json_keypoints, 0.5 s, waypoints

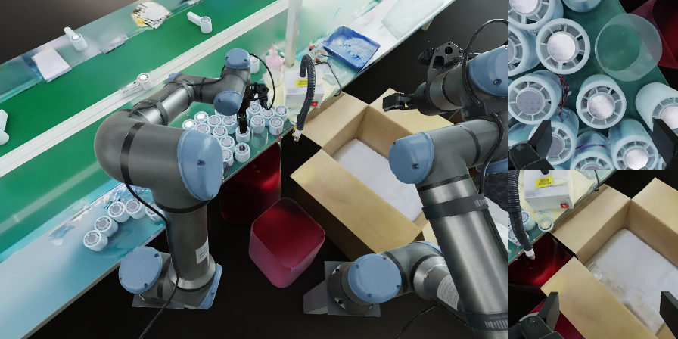R 380 -362 428, 49 2 -87, 0 -100 -2, 87. L 564 76 105, 0 0 -100, -98 -19 0, 88. Camera -130 2 1019, 48 2 -88, 4 -100 0
{"right": {"points": [320.8, -363.9, 532.7, 380.1, -308.0, 429.6, 379.7, -415.3, 427.1]}, "left": {"points": [563.9, 76.5, 225.4, 511.2, 66.2, 105.3, 617.0, 86.2, 105.4]}}

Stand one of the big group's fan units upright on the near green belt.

{"left": {"points": [564.1, 71.2, 217.9, 520.0, 64.0, 97.8, 608.3, 79.3, 97.9]}}
